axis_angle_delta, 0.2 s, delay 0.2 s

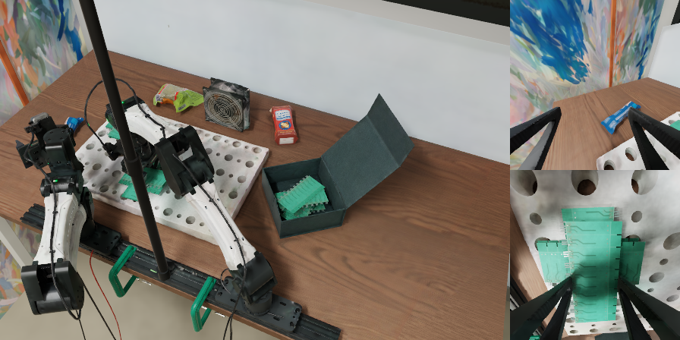R 216 188 75, 4 0 -100, 100 0 4, 59. L 121 445 207, 36 93 -6, 93 -36 -6, 91. Camera -445 -429 1050, 61 26 -75, 40 -92 1

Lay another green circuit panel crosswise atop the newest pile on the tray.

right position: -0.6 1.0 0.4; rotation: 0.77 -0.04 0.63 1.6; gripper: 4.8
left position: 0.0 0.0 0.0; rotation: 0.31 -0.88 -0.36 0.1; gripper: 9.1
